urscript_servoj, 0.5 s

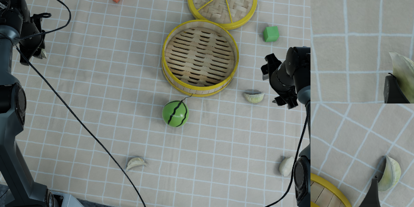R joints 9 114 -93 0 68 68, 414 -240 88, 8 1 -100, -85 -52 -7, 60. L joints 16 122 -99 -1 70 -76, 416 422 57, 1 1 -100, 100 3 1, 25. Camera 17 5 1017, 30 6 -95, 19 -98 0
servoj([0.1586, 1.9878, -1.6280, 0.0026, 1.1846, 1.1932]) # right
rq_move(101) # right
servoj([0.2734, 2.1209, -1.7294, -0.0098, 1.2233, -1.3269]) # left
rq_move(192) # left

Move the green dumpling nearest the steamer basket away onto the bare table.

servoj([0.1633, 2.0145, -1.6496, 0.0053, 1.2050, 1.2150]) # right
rq_move(102) # right
servoj([0.2870, 2.1861, -1.6935, -0.0179, 1.1607, -1.3181]) # left
rq_move(203) # left
